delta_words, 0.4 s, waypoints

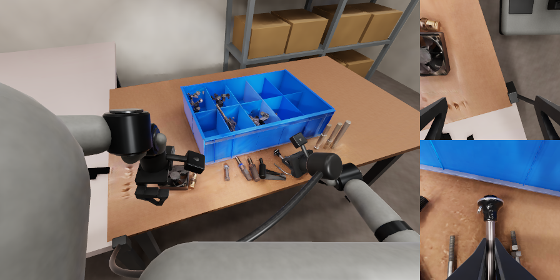R 293 620 497, -41 63 66, 85 0 53, 8. L -117 450 279, 1 100 -3, 1 -3 -100, 89. Base. Camera 634, 1 72 70, 100 -1 0

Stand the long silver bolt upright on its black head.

R left 8 up 16 near 4 ccw 1 close 8 L tipaway 0 open 1 B500500500
